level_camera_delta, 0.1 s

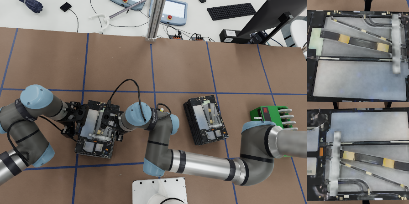R -22 868 201, -24 97 4, 12 -1 99, 0. L -193 874 220, 25 97 -3, -12 0 -99, 88. Camera 980, 16 92 37, 99 -17 0

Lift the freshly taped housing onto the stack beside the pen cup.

R497502496500499502500 L499507500500500499500
